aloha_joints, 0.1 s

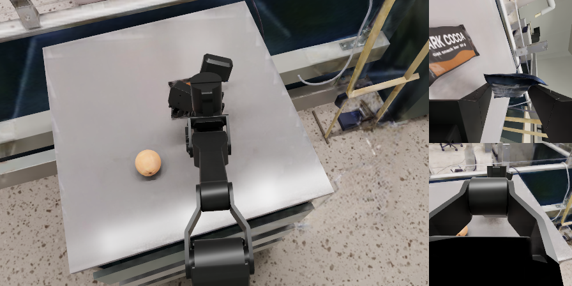R joints -2 133 88 21 3 -74, 634 -34 85, 91 -8 -40, 36 -29 89, 46. Camera 153 0 764, 42 -4 -91, -11 -99 -1
[-0.039, 2.315, 1.532, 0.371, 0.048, -1.291, 0.54]

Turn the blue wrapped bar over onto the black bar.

[-0.017, 2.325, 1.471, 0.564, 0.012, -0.878, 0.48]
